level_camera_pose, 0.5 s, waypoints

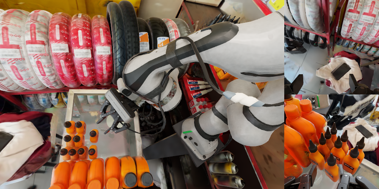R -30 549 141, -58 68 -45, -65 -6 75, 47. L -615 307 1, -20 89 42, 88 -3 48, 90. Camera 876, 20 86 48, 97 -23 0
R493637285442568455435494575047 L346577250480589542588497548090

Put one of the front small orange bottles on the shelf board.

R482649279442569457435492575046
